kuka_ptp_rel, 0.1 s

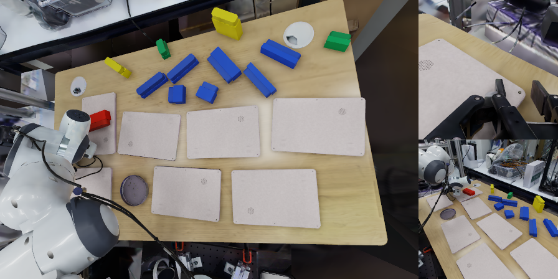R joints 24 64 29 -78 47 123 50, 367 646 26, -60 67 -43, 72 69 6, 37. Camera 459 -199 700, 9 28 -95, 7 -96 -28

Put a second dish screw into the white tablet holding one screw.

PTP_REL {A1 -0.02, A2 -0.06, A3 -0.01, A4 -0.05, A5 0.02, A6 -0.01, A7 -0.01}
GRIP(36.6)
